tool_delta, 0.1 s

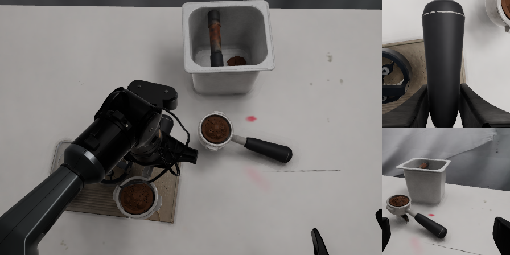R 243 701 95, -26 16 95, 96 -1 27, 100. L -67 766 231, 5 100 7, 97 -3 -23, 28. Camera 899, 0 94 35, 100 0 0

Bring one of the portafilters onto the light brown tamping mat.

L489516487498503526472
